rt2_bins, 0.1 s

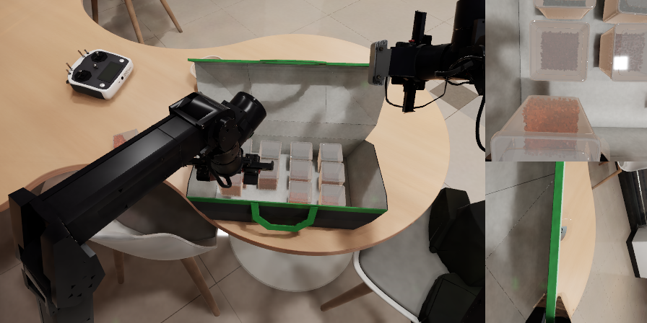R 533 -253 271, 68 44 -59, 67 -5 74, 5. L 362 54 124, 23 -2 -97, -10 -100 0, 48. Camera 0 -1 704, 57 4 -82, 2 -100 -4

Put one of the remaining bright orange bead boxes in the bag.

0 128 128 128 128 128 128 255 127 128 126 128 131 129 154
